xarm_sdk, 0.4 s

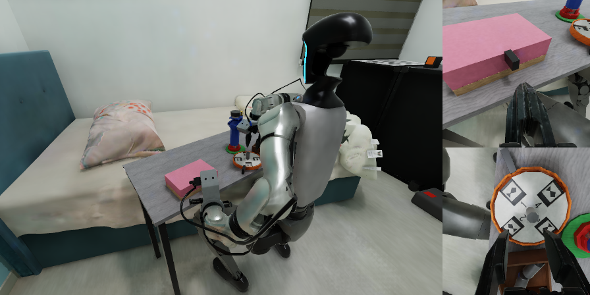R 222 -22 170, -7 23 -97, 98 19 -2, 41. L 140 253 125, 87 -41 -27, -42 -91 1, 0. Camera -272 501 563, 70 -51 -49, -59 -81 0
right.set_servo_cartesian([222.0, -22.2, 170.2, -178.6, -13.9, 100.5])
right.set_gripper_position(440)
left.set_servo_cartesian([139.9, 252.9, 124.6, 177.8, -74.3, -22.6])
left.set_gripper_position(0)

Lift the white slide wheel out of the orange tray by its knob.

right.set_servo_cartesian([231.6, -19.2, 174.0, -180.7, -15.2, 99.9])
right.set_gripper_position(432)
left.set_servo_cartesian([159.3, 252.2, 120.1, 178.6, -74.2, -23.3])
